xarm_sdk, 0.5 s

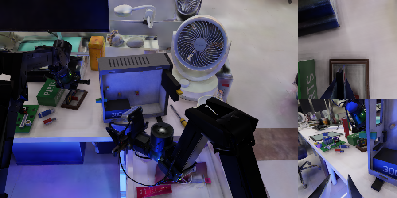R 335 95 89, 45 89 -4, 88 -45 -16, 21. L 575 298 37, 48 -4 -88, -8 -100 0, 9. Camera -246 -40 699, 77 4 -64, 9 -99 5
right.set_servo_cartesian([335.0, 95.1, 89.4, -103.7, -80.3, -13.6])
right.set_gripper_position(203)
left.set_servo_cartesian([574.8, 298.2, 36.8, -179.9, -28.5, -4.8])
left.set_gripper_position(92)

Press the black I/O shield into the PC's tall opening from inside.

right.set_servo_cartesian([326.4, 142.9, 97.2, -82.6, -79.4, -28.4])
right.set_gripper_position(193)
left.set_servo_cartesian([574.8, 298.3, 36.6, -179.9, -28.5, -4.8])
left.set_gripper_position(0)
